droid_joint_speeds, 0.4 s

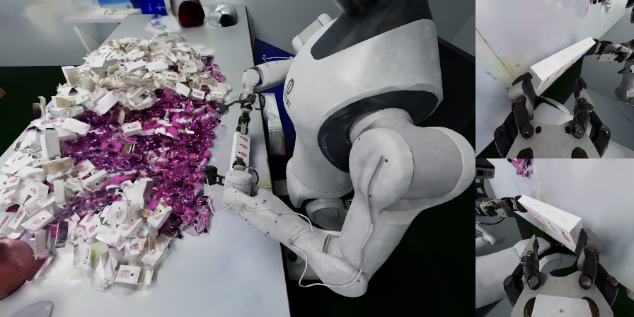R joints -123 -42 107 -117 6 -4 65, 230 -232 111, 18 75 -64, 4 -65 -76, 73. L joints 82 -71 -56 -110 22 22 -68, 253 -37 109, -3 -76 -65, -12 -64 76, 74. Camera 267 420 773, -1 -61 -79, -100 2 0

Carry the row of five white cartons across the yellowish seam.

[0.02, -0.01, -0.07, -0.05, -0.03, 0.05, -0.04, 0.40, 0.03, 0.06, -0.05, -0.02, -0.04, -0.04, -0.01, 0.40]
